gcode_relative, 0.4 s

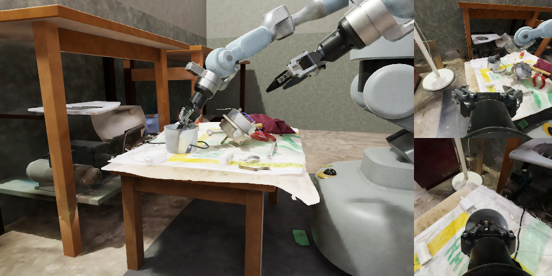R 611 171 40, 40 39 -83, 70 -71 0, 9. L 291 324 204, 77 -23 -59, -27 -96 3, 104. Camera 237 983 230, 31 -93 -20, -95 -31 -1

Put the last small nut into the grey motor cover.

T1 G91 G1 X-0.7 Y0.1 Z-0.3 A0.0 B0.0 C0.0 S0.0
